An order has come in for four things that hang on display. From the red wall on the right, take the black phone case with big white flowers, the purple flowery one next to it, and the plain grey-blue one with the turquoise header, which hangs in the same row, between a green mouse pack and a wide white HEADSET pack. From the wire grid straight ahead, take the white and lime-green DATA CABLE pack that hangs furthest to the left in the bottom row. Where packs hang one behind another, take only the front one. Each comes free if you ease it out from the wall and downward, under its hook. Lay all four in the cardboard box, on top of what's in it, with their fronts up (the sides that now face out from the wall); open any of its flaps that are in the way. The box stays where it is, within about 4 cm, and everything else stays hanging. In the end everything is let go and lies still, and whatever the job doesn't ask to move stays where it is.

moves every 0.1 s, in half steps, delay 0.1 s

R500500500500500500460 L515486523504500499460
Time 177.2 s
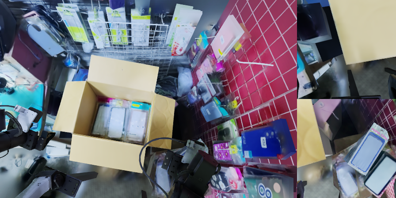C568 R532663255517588544594498466098 L395663281518588543593498464098

R500500500500500500460 L529474546505498496460
R500500500500500500460 L528472544507498496460
R495498516504496499460 L529468554509492495460
R490496530508490500460 L533472559507488496460
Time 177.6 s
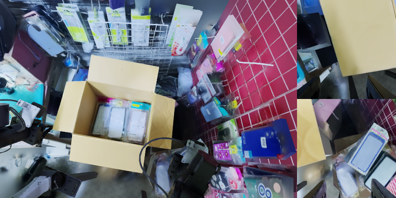C568 R532663255517588545594498466029 L399660287519588544593498463031

R486494544512486498471 L543458566511488495469
R488498537510488499487 L528466552511488495484
R481496548515484500500 L528470552509486495500
R478492559518480499500 L535470552510488497500
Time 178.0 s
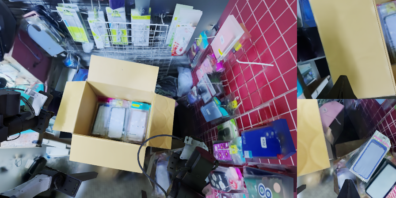C568 R531662260517585549596498470000 L405655295520585548594498465000

R474486571523476499500 L547462565513490496500
R478488559518478499500 L535472554511490495500
R478488559518478499500 L533474555509488495500
R476490560518478499500 L542470554511490496500
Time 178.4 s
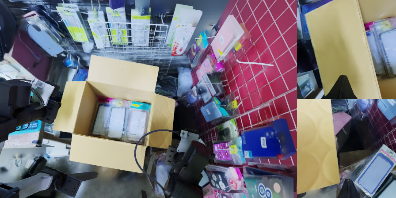C568 R529661269513581558598499479000 L412651304520583553594499466000

R472490567520476498500 L555466565513492496500
R477492555516480499500 L540478550510492497500
R480492550516480497500 L539480551510490497500
R480492546518482497500 L544476554511492496500
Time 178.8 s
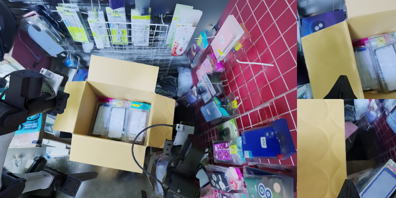C568 R526660276509576564599499487000 L421648312520580557594500467000

R477496549518480497500 L557470562515494495500
R479496540514484498500 L543480552511494496500
R481498535512484498500 L543486552511492496500
R482508531510486499500 L546482555513492496500
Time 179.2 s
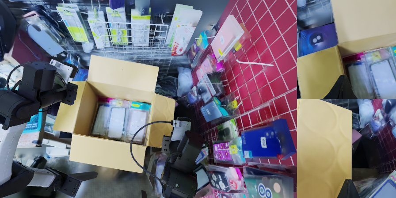C568 R524660282506572569600499492000 L429645320521576561594500467000

R480518529508486500500 L559476563517492495500
R480514525506488500500 L545484553515494495500
R479514515506486500500 L545490553515494493500
R479518506506486498500 L549490556515494493500
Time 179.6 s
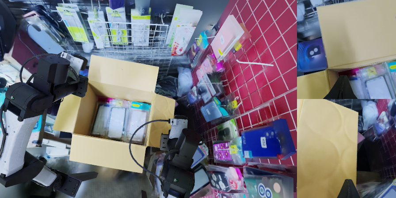C568 R523664284504572570600499495000 L437642327522572566595501467000

R475528499502484499500 L563484569519494492500
R479510498504486499500 L550490554515496493500
R477498499510478499500 L547500552513496494500
R475498499512472498500 L546498555515496493500
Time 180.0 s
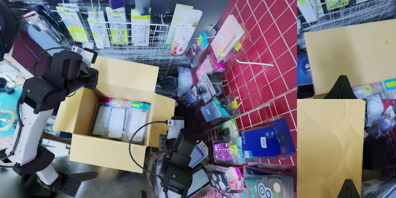C568 R521670284500573568600499500000 L445642336524566571595501468000

R476500497510472499500 L543494552516496491500
R479508498511466496500 L541506552512498492500
R483516499513458496500 L530512549510498493500
R482520503520456496500 L516532554505496494500
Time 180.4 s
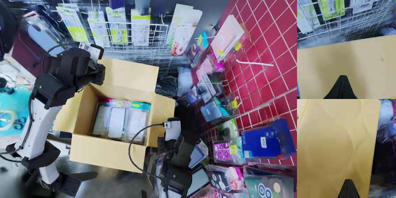C568 R518674283491572568599499514000 L451641342526561575595500467000

R480516510525456499500 L506558555497494497500
R472520511526460503500 L500578548488496502500
R468522506524464503500 L494576542486494502500
R466526500521468506500 L495570537486496502500
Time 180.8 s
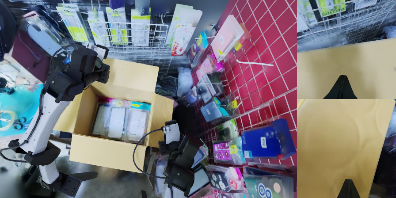C568 R517682284479568571595499530000 L451651348523565573595500469000

R475510499516476504500 L501556525488498502500
R474504497516478504500 L501560518486498502500
R472504498514480506500 L500562515485498505500
R469512495511480507500 L500564513485498505500
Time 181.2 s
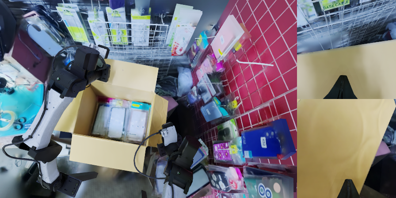C568 R514686284472564572593499538000 L451656350522568570595501470000

R471512494511482507500 L499566511483498505500
R475506495509484508500 L499562509483498505500
R477504494508486506500 L498556507485498505500
R478498496508488506500 L496552501485498505500
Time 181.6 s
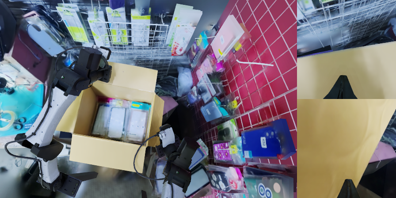C568 R512689283467562571591500542000 L451662351520571568595501470000

R478500496508488506500 L495548497484498503500
R478500496506488506500 L494550495484498503500
R478498496506488506500 L494550495484498503500
R480496496506488505500 L494546495487498504500
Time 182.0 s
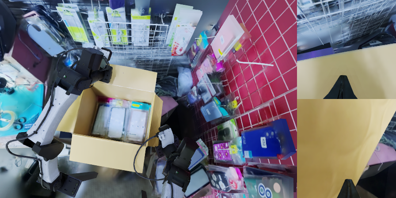C568 R511690283465560572590500544000 L451665351520573565595501470000

R482496495506490505500 L495532497490498501500
R484496495504490505500 L496524499490498501500
R486496494504492505500 L496518499492498500500
R486494494504492505500 L496518499494498500500
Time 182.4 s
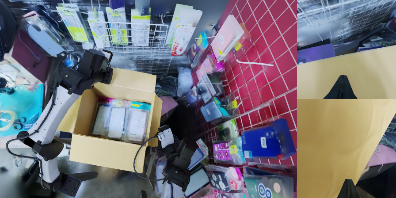C568 R511690283464560572589499545000 L451667351520575564595501469000

R484494495502492506500 L496518499494498500500
R486494496502494506500 L496518501494498502500
R491496497501496504500 L498512501
R494498495 L498510501
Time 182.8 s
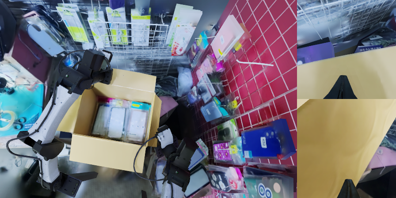C568 R509690283461558572588500548000 L451668351519576562595500470000

R497500497 L500506500
R499500496
hold
hold
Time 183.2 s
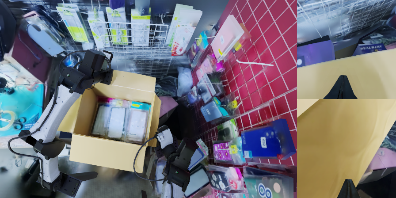C568 R509689283460557571587501548000 L451669351519577561595501470000

hold
hold
hold
hold
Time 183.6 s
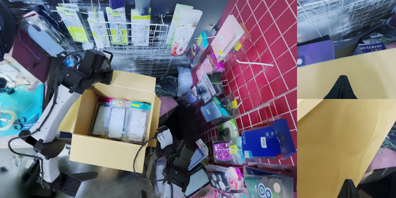C568 R509689283460557571587501549000 L450669351519577561595501470000

R528490496500500500540 L500498500502500499540
R555480489500500500540 L500498500502500499540
R579474499504508499540 L500498500502500499540
R585474512507514496540 L501498502502500499540
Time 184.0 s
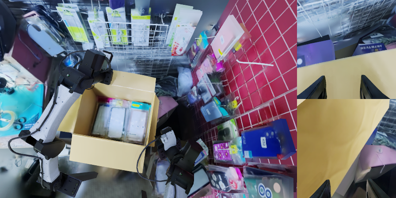C568 R516687281462558573589501546047 L450669351518577561595501470046

R582486527513524494540 L500498500502500499540
R585490539516534491531 L500496500502500499533
R566490538514528492515 L500494500502500499517
R575496540514536492506 L499490498501500498507
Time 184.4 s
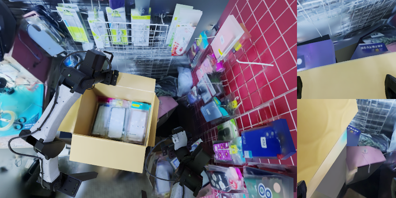C568 R526686284472554579593496536098 L451670351518577561596501470097

R587496545518544490500 L499490498
R600500547522554491500 L499490498
R604498548524558490500 L499490498
R606496547528562489500 L500464487505500496500
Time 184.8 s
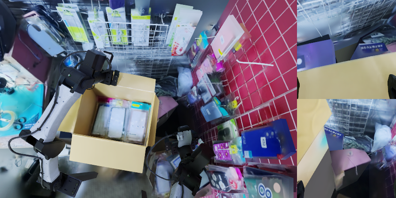C568 R534688288488549586598492518098 L451670351518577561596501470097

R606494545531562491500 L499438477507500496500
R602496540531564491500 L494418479513498494500
R600494539533564492500 L485412484517496495500
R591492537535562491500 L470432505522490497500
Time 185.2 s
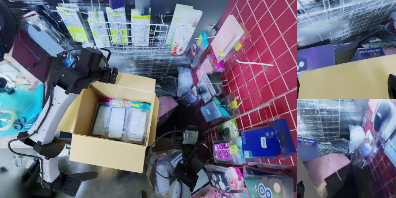C568 R547693292514542590599489490098 L450660350520572566596499471097

R589492531537562491500 L458440525527486498500
R585490524537562491500 L449438545536482495500
R580486522539560490500 L443432561544480495500
R565478516534550489500 L452440556541484496500
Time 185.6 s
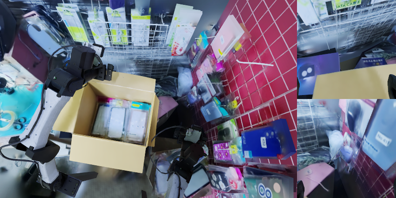C568 R555698295536533587593489466098 L443655353516564575598501479097

R562480512534550489500 L454434560544484495500
R561484509535552491500 L452432561549484496500
R550486508531544493500 L456444549541486498500
R549494502532546494500 L446442550545484497500
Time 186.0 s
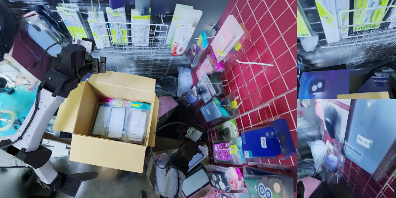C568 R561701297553525581585490448098 L435651361510551585599502487097

R552494499536548493500 L438442550549482497500
R546492499534542494500 L445450540541484498500
R547498496532546494500 L438454542544480499500
R548490494535548491500 L434460543546480499500
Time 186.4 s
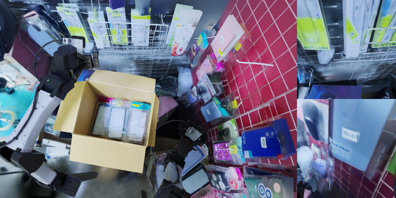C568 R566706297564520574576492436098 L428649366504539592600502495097

R543484497533544492500 L443470534540482500500
R536490502531542493500 L443484538536482502500
R529490506529542493500 L447492539536482502500
R523490508527536494500 L456496532530486501500
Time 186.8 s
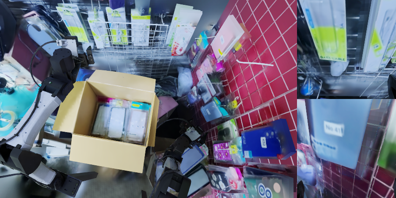C568 R570710298577513562563496423098 L418652372494524597600502506097

R503500518525534494500 L469508541526488503500
R493502525525532494500 L486510550523490501500
R487502531524530495500 L500528554520492502500
R493500525522526495500 L501544558510494505500
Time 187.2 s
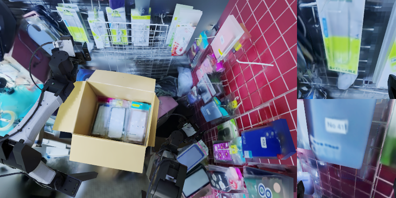C568 R567714304583509555556498417098 L414652377488513598599499512097

R505494515522526495500 L500536554506496505500
R509492510520524498500 L498518547506496505500
R507494510518520499500 L496498541507496504500
R504496505516516499500 L497490530509498503500
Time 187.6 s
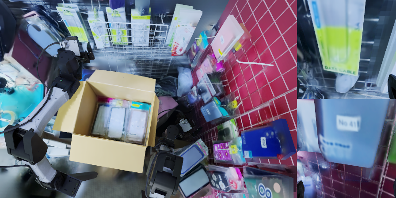C568 R566714307587506550550500413098 L414658383487513598599500513097

R510498505515514500500 L496496528506498505500
R516500504513512500500 L496506528
R520498504512512498500 L497510532
R525498505512510498500 L497514532
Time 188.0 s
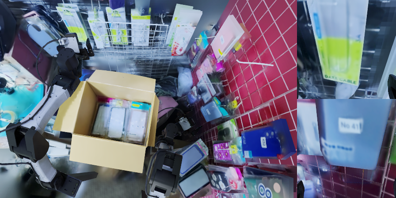C568 R567713309587504548548502412098 L414656386486510599599499514097

R524502503510510499500 L499516530
R517504501508510500500 L499516523
R516502497508508500500 L500518519
R513504496508508500500 L501520516
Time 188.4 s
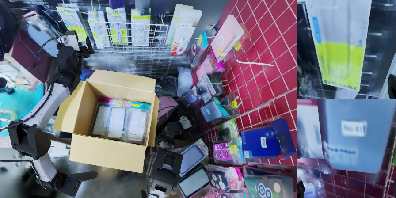C568 R568713310588504548548502412098 L413655387486509599599499515097

R513504496508508500500 L501520516
R513504496508508500500 L501522516497502505500
R511502495508508500500 L501522516497502505500
R508494493508506500500 L500520513
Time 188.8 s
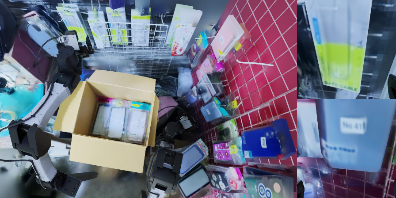C568 R569715310588504547547502412098 L413656388485510598599500515097

R505490496506504500500 L502510508
R504492499 L505496503
R500496500 L504490501
L504490499
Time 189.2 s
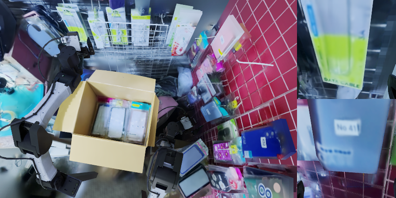C568 R569714309589502545545505411098 L413658390485511598599502515097

L502496499
hold
hold
hold
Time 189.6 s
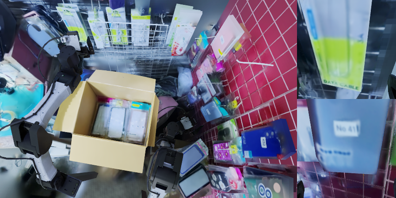C568 R570714309589502545545505411098 L413658390486510598599502514097

hold
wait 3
R517500507
R536502514
R534504515
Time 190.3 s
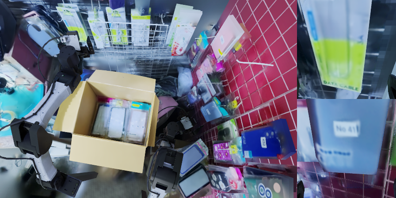C568 R571713310590501544544506410098 L413658390486509599599501514097

R536512516
R530526516494498502500
R525526520492496502500
R526524517492496502500
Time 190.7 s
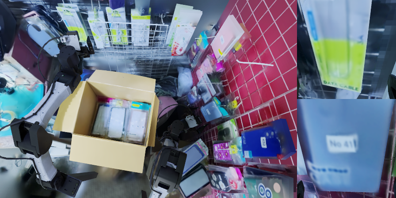C568 R577712311590500543543507410098 L413658390486509599599501514097

R521520514494496502500
R519518515494496502500
R514520512494498502500
R514520512492498502500
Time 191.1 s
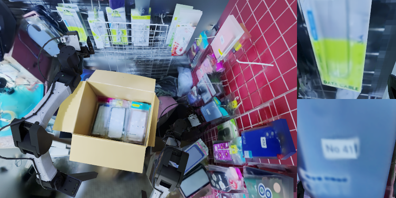C568 R580712313590500543543507410098 L413658390486510599599502514097

R519520513494498502500
R519520513494498502500
R516522510494496502500
R509522508492496502500
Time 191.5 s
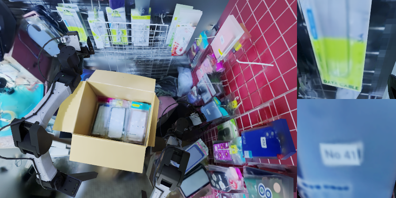C568 R582712314590500543543507410098 L413658390486510598599502514097

R504520507492496502500
R502518506494498502500
R504516505
R504516505
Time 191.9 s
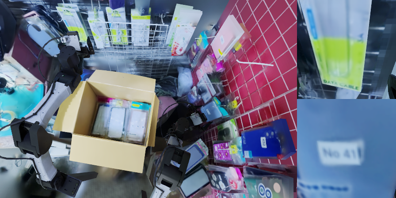C568 R582713314590501544544507410098 L413658390486510598599502514097

R501514504
R502510501
R502506499
R502502499
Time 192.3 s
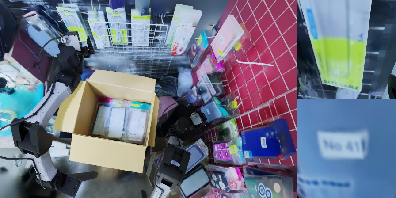C568 R583714315590502544544506410098 L413658390486510598599502514097

hold
hold
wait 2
R500498500500500500495
R498498501500500500495
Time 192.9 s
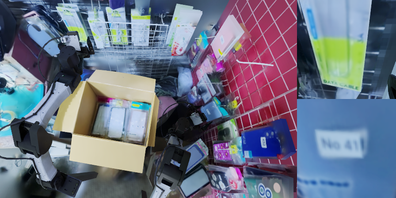C568 R583715315590502544544506410096 L413658390486510598599502514097

R498498501500500500490
R500498500500500500490
R499498498500500500490
R499500498500500500490
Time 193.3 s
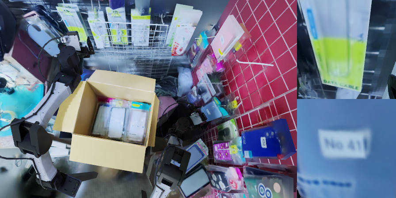C568 R583715315589502545545506411085 L413658390486510598599502514097

R499500498500500500490
R499500498500500500490
R499500498500502500495
R499500498500502500495
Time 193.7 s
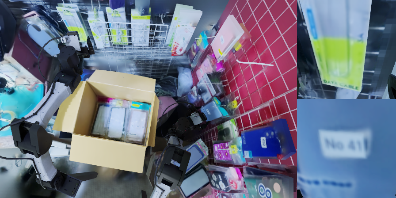C568 R583715315589502545545506411083 L413658390486510598599502514097

R501500498500502500495
R499500498500500500505
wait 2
R489506493
R477512486
R461516476
R450522465
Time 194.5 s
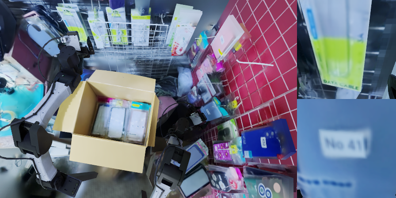C568 R581714315588501547547507412084 L413658390486510598599502514097

R435522453497508503500
R432526441490512503500
R439522445484506503500
R446514454482498503500
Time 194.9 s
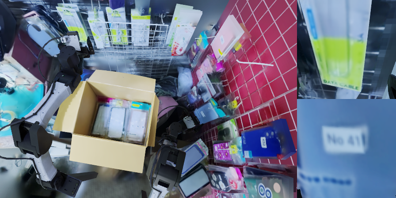C568 R570719309588503547546503411083 L413658390486510598599502514097

R468470476485486498500
R482436495484476496500
R488428510479466494500
R490442514470460497500
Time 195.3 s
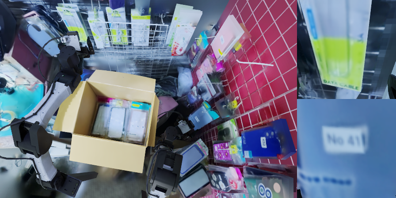C568 R566718305586509550551495414083 L413658390486510598599502514097

R489456505460460498500
R484460501453460498500
R459448504451460496500
R443438505450460494500
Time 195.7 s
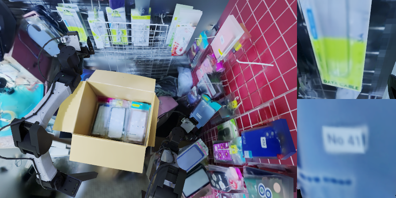C568 R566708304576519562565477427083 L413658390486510598599502514097

R429438507454460493500
R423442509456462493500
R426456516465466494500
R426450516467464493500
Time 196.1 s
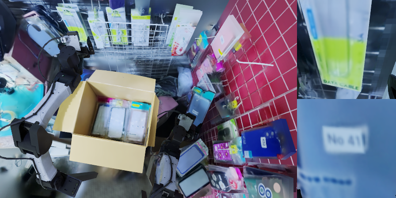C568 R557699304567531568574462445083 L413658390486510598599502514097

R426440512469462493500
R438438509475468493500
R435424507477466492500
R434422501475462493500
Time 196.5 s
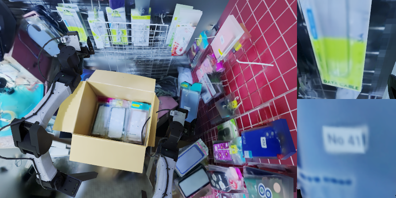C568 R549693306558540571579452462083 L413658390486510598599502514097

R443436499479468494500
R439430493477466494500
R434428489475462493500
R441436491478466496500
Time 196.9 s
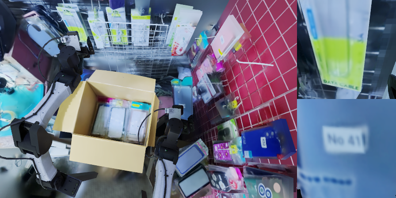C568 R542686305549549572582446481083 L413658390486510598599502514097

R437426486479466494500
R432426481477464492500
R438436481479466494500
R432430477479464494500
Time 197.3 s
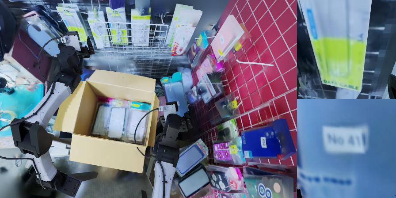C568 R534676305540556572581442500083 L413658390486510598599502514097

R429430472477462494500
R434436474480466496500
R429436472477464494500
R424444465473462494500
